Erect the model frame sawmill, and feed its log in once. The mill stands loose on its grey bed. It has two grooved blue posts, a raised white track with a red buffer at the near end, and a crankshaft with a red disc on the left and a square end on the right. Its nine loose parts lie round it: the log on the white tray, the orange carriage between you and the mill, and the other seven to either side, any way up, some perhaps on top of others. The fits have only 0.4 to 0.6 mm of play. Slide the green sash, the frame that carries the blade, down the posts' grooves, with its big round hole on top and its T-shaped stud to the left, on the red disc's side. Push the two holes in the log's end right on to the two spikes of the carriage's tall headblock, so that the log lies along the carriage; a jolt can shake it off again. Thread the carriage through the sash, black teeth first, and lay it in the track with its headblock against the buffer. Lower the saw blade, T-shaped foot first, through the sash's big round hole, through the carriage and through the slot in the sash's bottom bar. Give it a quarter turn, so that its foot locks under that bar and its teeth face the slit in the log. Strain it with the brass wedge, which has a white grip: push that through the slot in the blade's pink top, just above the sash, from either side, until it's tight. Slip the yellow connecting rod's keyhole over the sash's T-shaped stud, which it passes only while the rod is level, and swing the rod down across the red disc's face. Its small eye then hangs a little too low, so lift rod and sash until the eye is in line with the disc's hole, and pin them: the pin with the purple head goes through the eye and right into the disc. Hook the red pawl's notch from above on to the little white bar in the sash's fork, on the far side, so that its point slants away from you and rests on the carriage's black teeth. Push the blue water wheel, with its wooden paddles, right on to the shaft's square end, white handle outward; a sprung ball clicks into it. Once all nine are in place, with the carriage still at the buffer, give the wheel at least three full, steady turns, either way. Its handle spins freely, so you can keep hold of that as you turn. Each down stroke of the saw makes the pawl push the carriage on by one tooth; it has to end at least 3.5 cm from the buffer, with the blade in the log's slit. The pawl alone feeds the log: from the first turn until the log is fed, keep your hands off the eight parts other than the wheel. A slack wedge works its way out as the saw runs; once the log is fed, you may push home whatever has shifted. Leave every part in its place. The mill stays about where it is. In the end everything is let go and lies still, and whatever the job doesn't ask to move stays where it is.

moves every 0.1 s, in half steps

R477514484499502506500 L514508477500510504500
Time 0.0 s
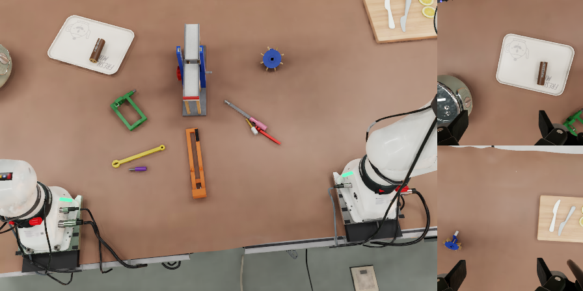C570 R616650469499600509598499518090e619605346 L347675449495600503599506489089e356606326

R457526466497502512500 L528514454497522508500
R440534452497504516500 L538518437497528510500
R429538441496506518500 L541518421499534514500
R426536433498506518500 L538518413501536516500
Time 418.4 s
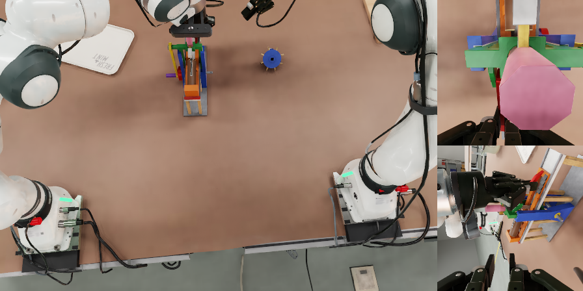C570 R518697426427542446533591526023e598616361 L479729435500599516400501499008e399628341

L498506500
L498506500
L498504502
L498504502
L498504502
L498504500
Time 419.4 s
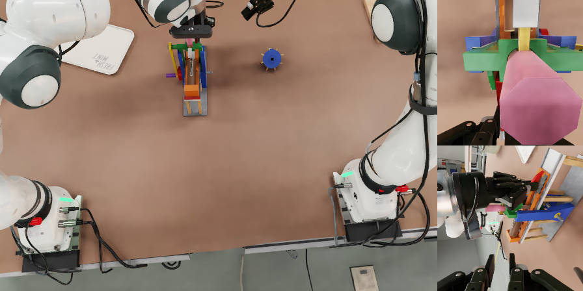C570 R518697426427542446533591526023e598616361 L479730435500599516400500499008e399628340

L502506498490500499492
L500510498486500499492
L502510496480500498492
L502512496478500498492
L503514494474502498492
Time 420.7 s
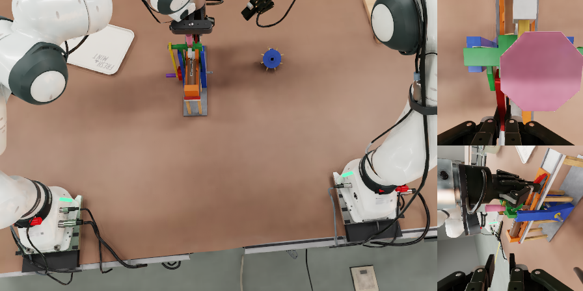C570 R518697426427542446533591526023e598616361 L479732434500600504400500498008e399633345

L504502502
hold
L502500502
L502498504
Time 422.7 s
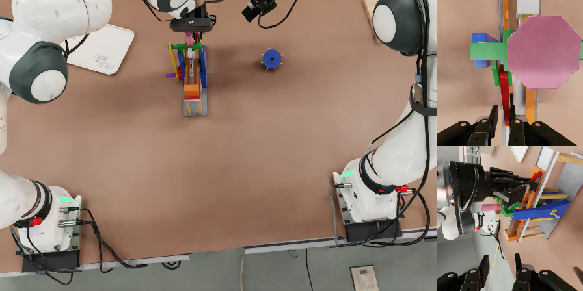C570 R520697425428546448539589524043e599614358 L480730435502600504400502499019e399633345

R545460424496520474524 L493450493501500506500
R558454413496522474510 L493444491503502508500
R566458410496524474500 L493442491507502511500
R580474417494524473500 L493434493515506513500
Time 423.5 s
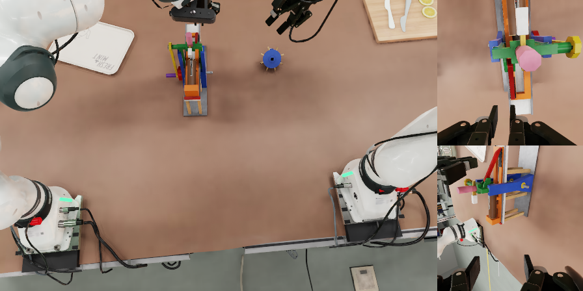C570 R538693411433562460564576510060e615601334 L482712434497599515400496506019e399626339

R572546508494522473500 L480438480526512520500
R564556528494520473500 L480440472528512519500
R557562541494520473500 L483440468529514517500
R550564551494520473500 L485442469529516515500
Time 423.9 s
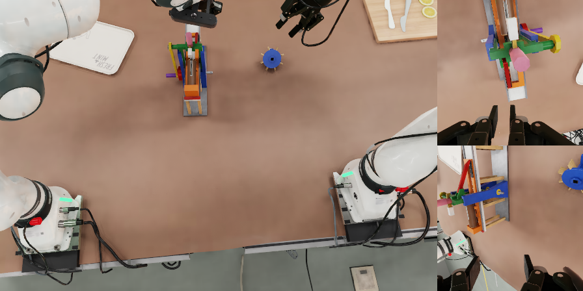C570 R547700414438570465574567502060e617601333 L483702431491595529402487513019e398621332

R543570558494520473500 L487448463529516515500
R538574566495520471500 L490452459529518513500
R534572571495518471500 L492456457529518513500
R529570577495518471500 L494462451529520511500
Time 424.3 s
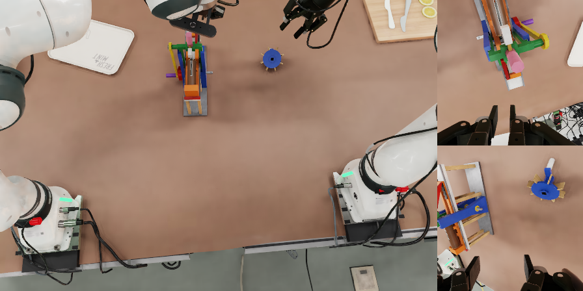C570 R554712422444578471583556491060e613603338 L484692424489589544405478521019e394614324

R527570579492518473500 L495466447529520509500
R525572581492518473500 L495468445529522509500
R523574580492518473500 L495474441528522506500
R521576582495518471500 L495478439528524506500
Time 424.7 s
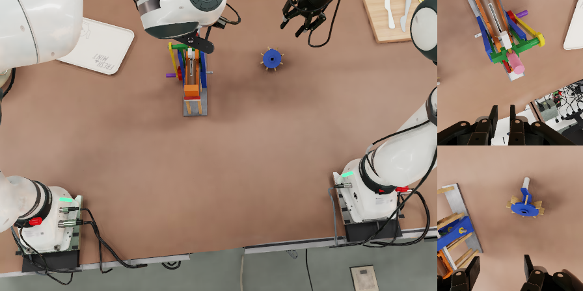C570 R557722431452583473587545482060e607606347 L486687416492582557409471528019e390609316

R517576580495516471500 L497480440526524506500
R510582571495518471500 L500484434526526506500
R502588564493518471500 L502486430526528504500
R495584554494518473500 L502490434524526504500
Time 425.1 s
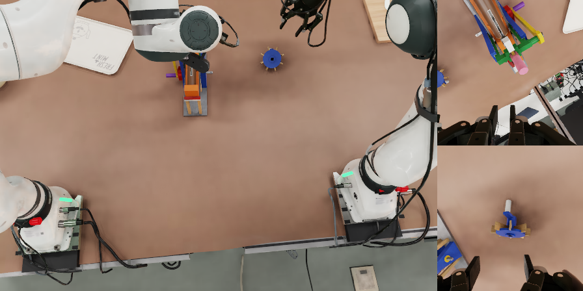C570 R559734440460589476590533472060e601612355 L489685407498574567414465536019e385605310

R491558537496512480500 L505492424526530504500
R490534525497506488500 L507494416528534504500
R493510515499502494500 L504494434522526502500
R497498512 L505498426520530502500
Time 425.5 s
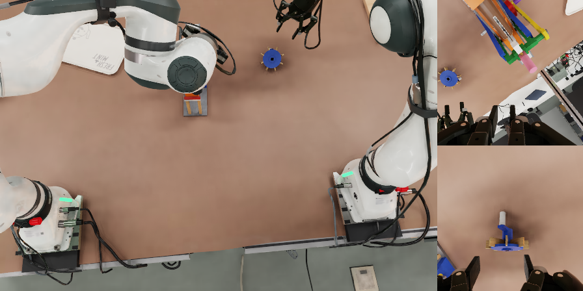C570 R558740443465590476591527469060e597616359 L491684396507566575421458545019e380602305

R499494508 L507496424522534502500
R499496506 L505496444518528502500
R500498504 L506500434518530502500
L508500432518532504500
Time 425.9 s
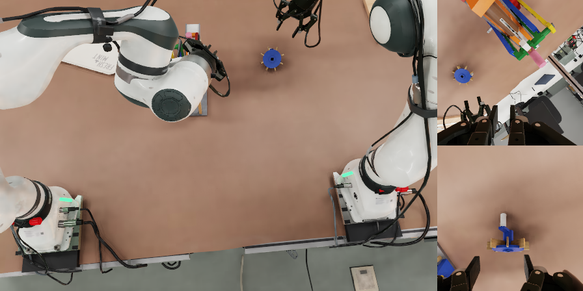C570 R558740444466591476591526468060e597616359 L494685387519560578429453553019e376600301

L507498444516528501500
L505500444514528501500
L504498450512526501500
L504496454512526501500
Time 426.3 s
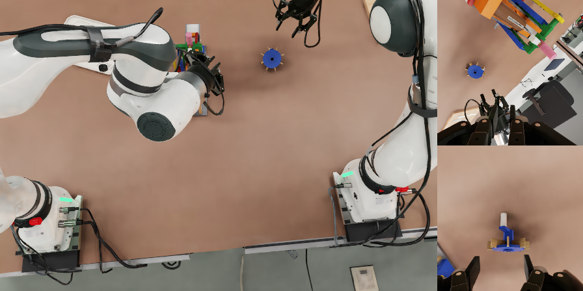C570 R558740444466591476591526468060e597616359 L496686379529556578438449560019e373600298

L504496460510522501500
L500494472508516499500
L500494476508514499500
L500494480508514499500
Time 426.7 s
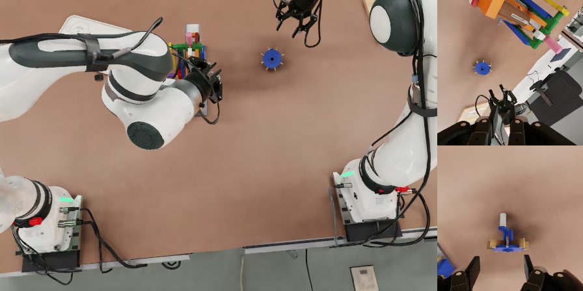C570 R558740444466591476591526468060e597616360 L497686374535553577444446563019e371599297

L502494478508516501500
L502494478508518501500
L502494478508518501500
L500494480508516499500
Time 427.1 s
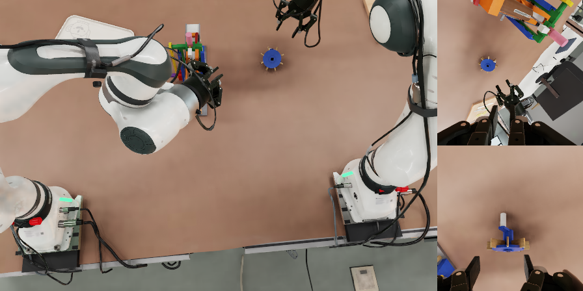C570 R558740444466591476591526468060e597616360 L498687371541552575451444566019e370599297

L497494488506512499500
L495492493504506498500
L494490497
L494490501
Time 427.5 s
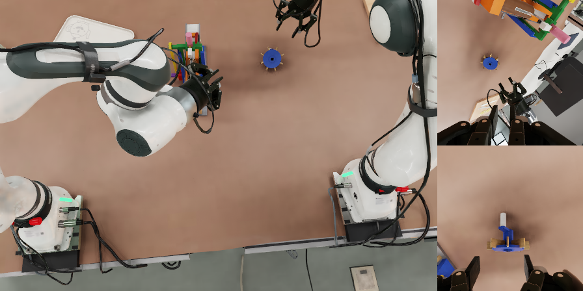C570 R558740444466591476591526468060e597616360 L498687370543551574453443567019e370599296

L496490502
L496492502
L496492502
L496494502
L496498502
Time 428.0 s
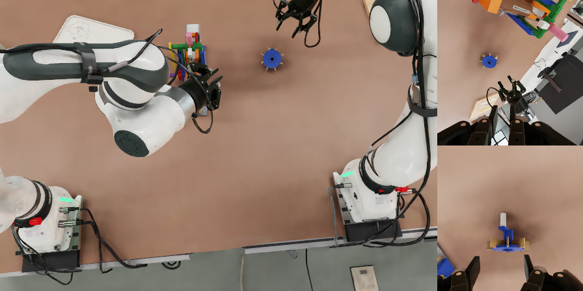C570 R558740444466591476591526468060e597616360 L498686370544550575453442567019e369599296

hold
hold
hold
hold
hold
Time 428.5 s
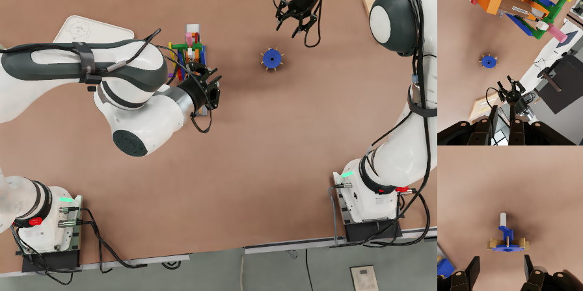C570 R558740444466591476591526468060e597616360 L497686370544550575453442567019e368599295

R496528498500500498470
R492556495498502498470
R490566495498502498470
R484574495500502500486
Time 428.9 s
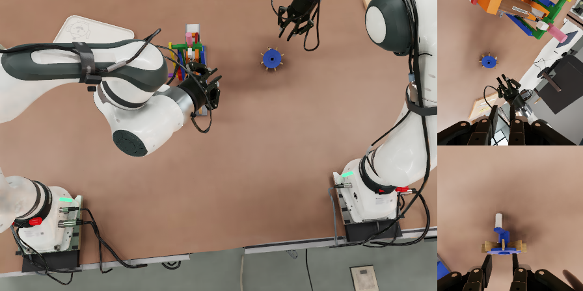C570 R558745442468591474592523468030e596618362 L497686370544550575453442567019e368599295

R480568498
R480548502504504504500
R480536504505504507500
R482526504505504507500
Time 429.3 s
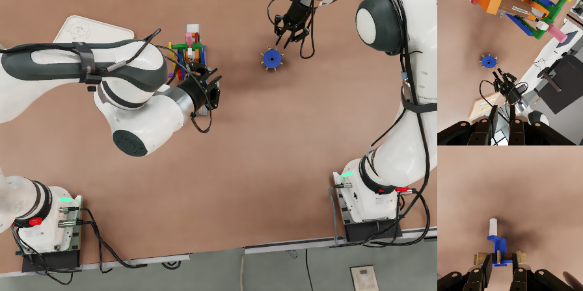C570 R557753441468591473592522467030e593621364 L497686370544550575453442567019e368599295

R482524502505502507500
R484522501506502505500
R484522501506502505500
R484522501506502505500
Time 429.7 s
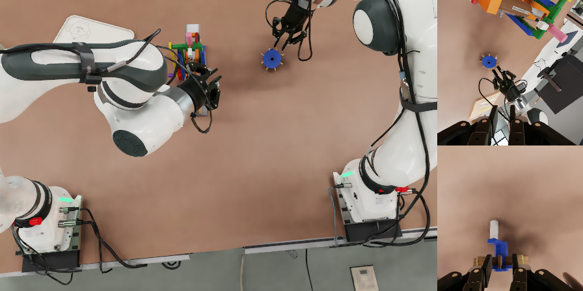C570 R555756441468591473592523468030e592622365 L497686370544550575453442567019e369599295

R486522499503504506500
R486522499504504504500
R488520499504502504500
R490516501506502505500
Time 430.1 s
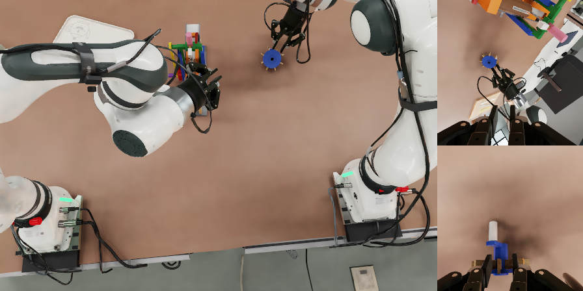C570 R554758440468591473592522467030e592623366 L497686370544550575453442567019e369599295

R490510503506502505500
R492506503506504505500
R492504503506504505500
R492504503506504505500
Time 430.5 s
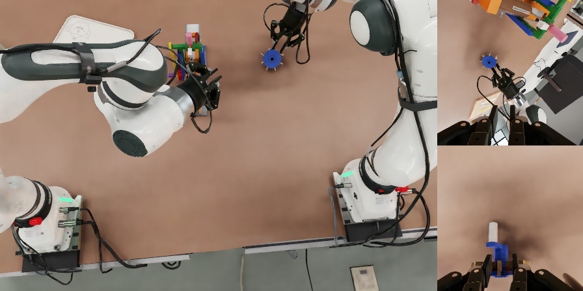C570 R554759441468591473592523467030e591624366 L497686370544550575453442567019e369599295

R492504503506502505500
R494504499
R498504496
R499502494
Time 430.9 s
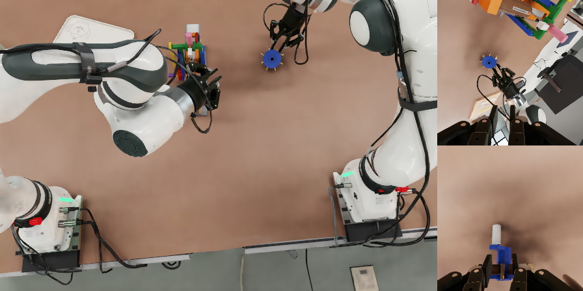C570 R553759441466591475591525467030e591624366 L497686370544550575453442567019e369599296

R500500496
hold
R500496498
R502496500
R502496500
R502496500
R502496500
R502496500
R500496498
R500496498
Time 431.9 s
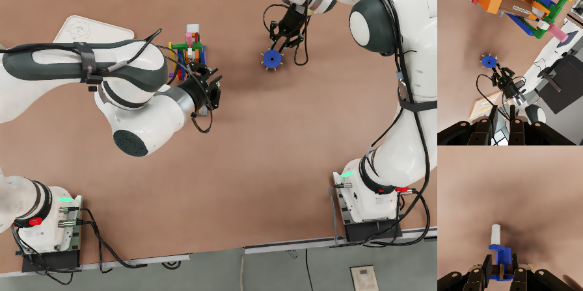C570 R553760441466591476591525467030e591623366 L498686370544550575453442567019e369599296

R500496498
hold
hold
hold
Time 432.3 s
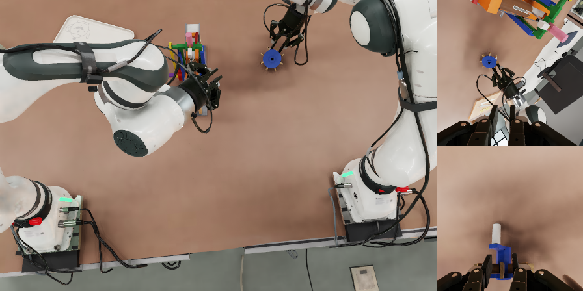C570 R553759441466591476591525467030e591623365 L498686370544550575453442567019e369599296

R500500498498500500471
R500500498498500500471
R500500500498500500471
R500500500498500500487
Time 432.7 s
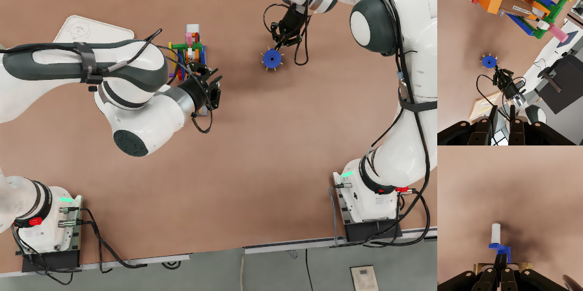C570 R553759441466591476591525467004e591623365 L498686370544550575453442567019e369599296

hold
hold
hold
hold
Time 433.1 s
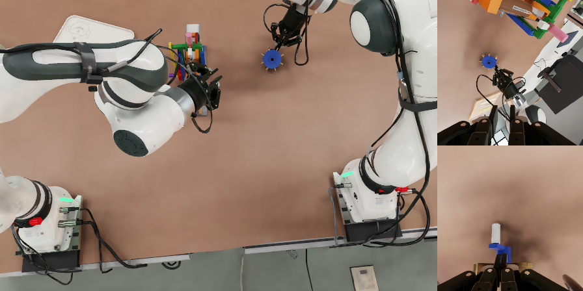C570 R553759440466591475591525467004e591623365 L498686370544550575453442567019e369599296

hold
hold
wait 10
R500480500 L512514521
R500456500 L526528544
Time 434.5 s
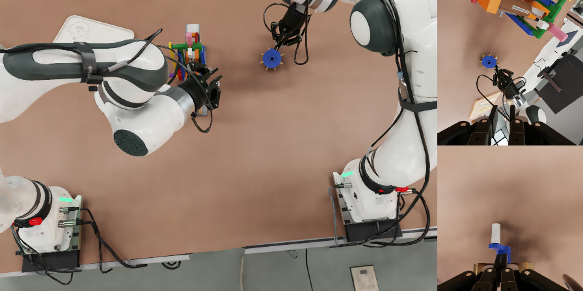C570 R553758441466591475591526467004e592623365 L498686371544549575453442566019e370599296

R502454500 L528530545
R499430494499504506496 L537542554
R497412486497508510496 L541548556
R500424482497508510496 L534536543
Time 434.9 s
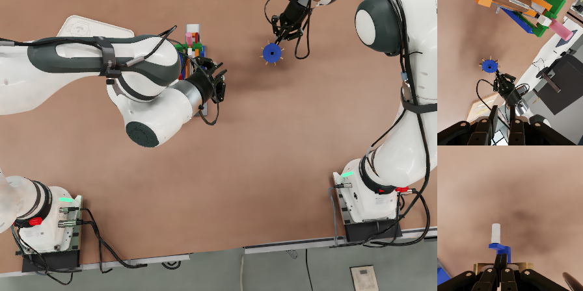C570 R552750442463589475590527466004e593620363 L501691378543549576452441565019e376600301

R491418469495512516496 L532534541
R486418455492514521496 L531530537
R483426448492516523496 L527524533
R479422440492516525496 L520518522
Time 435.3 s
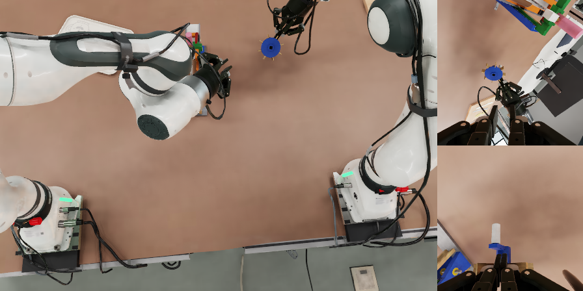C570 R549740439455585474585533460004e597616359 L505695384543549576452441565019e381602305

R476418434492518527496 L515512513
R474422433492518525496 L510506505
R470422427494518526496 L506502501
R467422423494518526496
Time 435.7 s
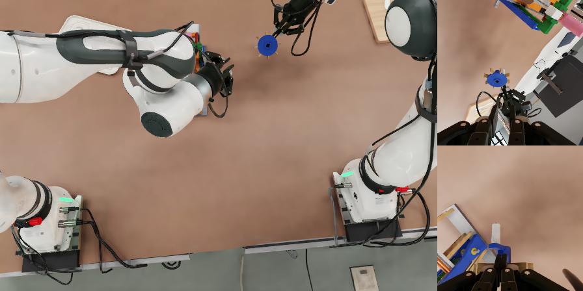C570 R545730433443578474578541453004e602611353 L506696385543549576452441565019e383603307

R467428425494516524496 L502502498
R465426421492516523496
R463426418492516523496
R467430423492514521496
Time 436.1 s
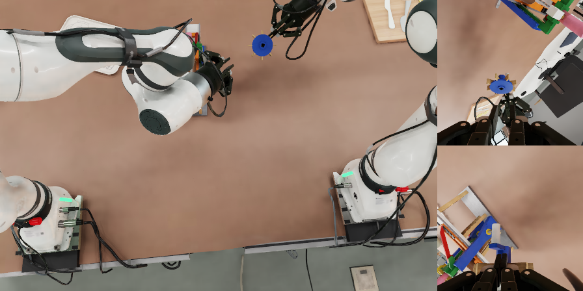C570 R539721425433570475570547447004e607606345 L506696385544550575453442567019e383603307

R465430419494514522496 L502500496
R463430416494516522496 L502500496
R465436421494514520496
R467438421494514518496
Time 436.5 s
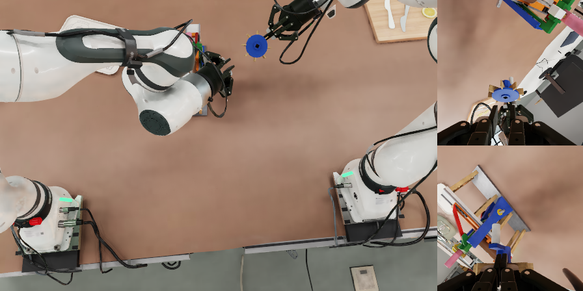C570 R534711416425562476562552441004e612602337 L506696384544550574453443567019e383603307

R470444427495514516496
R476450434497514514496
R483462444497514512496
R488470453499512508496
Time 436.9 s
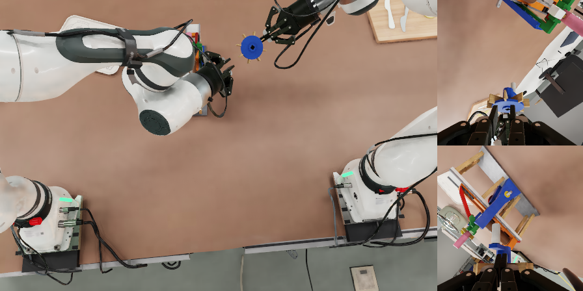C570 R529705409420556477556555438004e616601331 L506696385544550574453443567019e383603307

R490476459499512506496
R491480465499512506496
R491484469500512504496
R493486471500510504496
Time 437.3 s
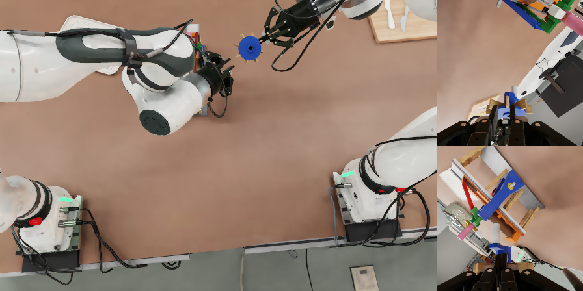C570 R528701406417552479552556436004e618600327 L506696385544550574453443567019e383603307

R495488471500510502496
R495486471500510502496
R494488473502510502496
R496490476502508502496
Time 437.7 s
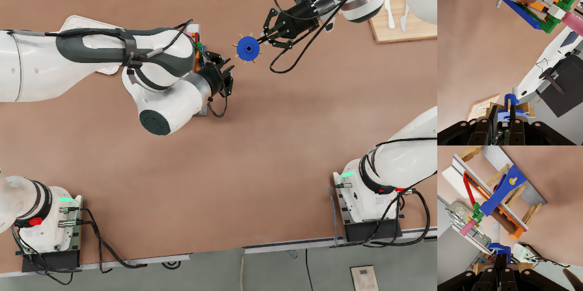C570 R526699404416550480550557434004e619600325 L506696385544550574453443567019e383603307

R500494480502508500496
R503498484502508500496
R503500486502506498496
R503500486502506498496
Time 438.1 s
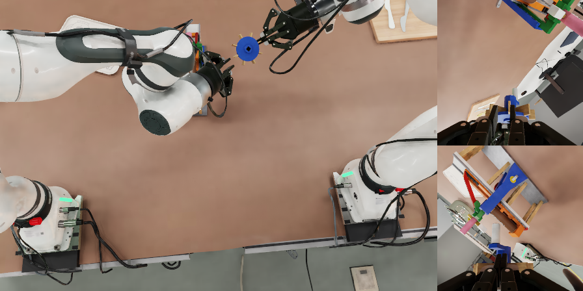C570 R526699403415549480549557434004e620599325 L506696385544550574453442567019e383603307

R503500486502506498496
R503498486
R503496488
R503496494
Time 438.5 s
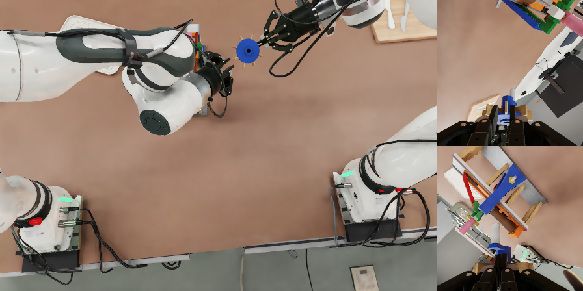C570 R526699401415550482548557433004e622599322 L506696385544550575453442567019e383603307

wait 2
R498504504
R498504504
R498504504
R498504504
R498504504
R498504504
R498504504
R498504504
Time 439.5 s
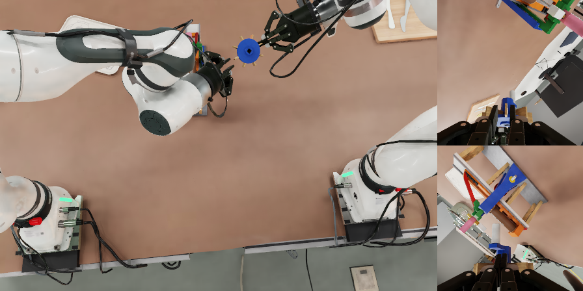C570 R526698401415550483547557433004e622599321 L506696385544550575453442567019e383603307

R498504504
R497502506
R497500506
R497498506
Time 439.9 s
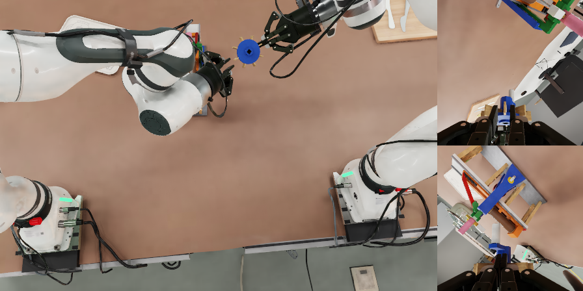C570 R526699401415550483548557433004e622599321 L506696385544550575453442567019e383603307

R498498504
hold
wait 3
L503504508
L509508515
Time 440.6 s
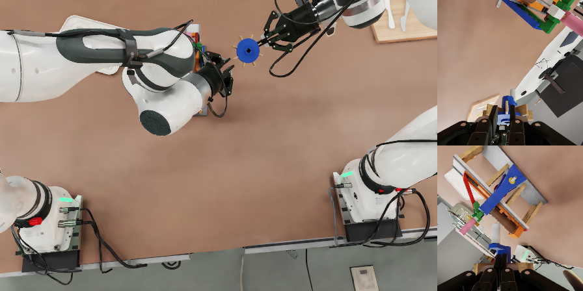C570 R526699402415550483548557433004e622599322 L506696385544550575453442567019e383603307

L514510523
L517512530
L517514534
L515514533
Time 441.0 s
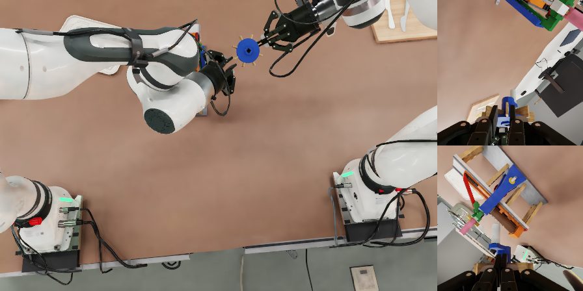C570 R526699402415550483548557433004e622599322 L508697387544550575453442566019e385604308

L513514531
L512512527
L512512525
L510510525
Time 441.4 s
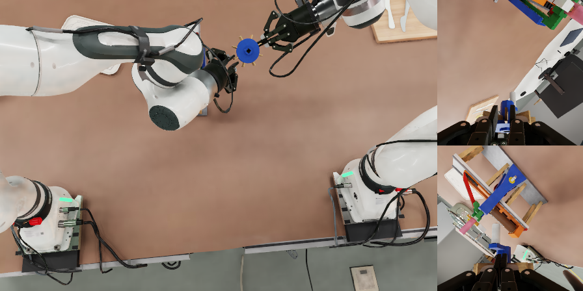C570 R526699401415550483548557433004e622599322 L510699390543549575453442566019e388606310

L508508521
L508508521
L508508521
L506506519
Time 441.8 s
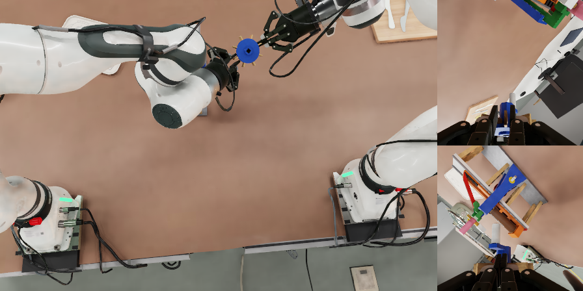C570 R526699401415550482548557433004e622599322 L511700392543549575452441566019e389607312

L506508519
L506510521
L506508519
L505506514
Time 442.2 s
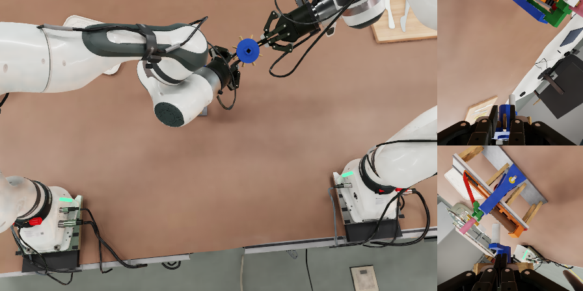C570 R526699401415550482548557433004e622599322 L512701393543549576452441565019e391608313

L503504510
L501502508
L501500508
L499500508
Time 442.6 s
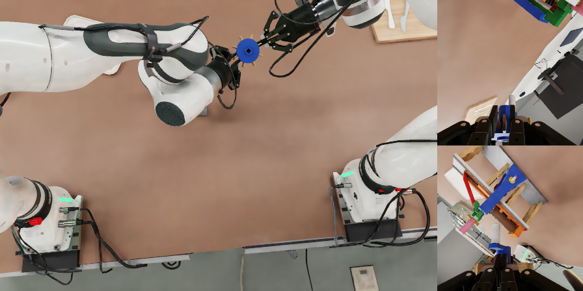C570 R526699401415550483548557433004e622599322 L512701394543549576452441565019e391608313

L499502506
L500502504
hold
hold
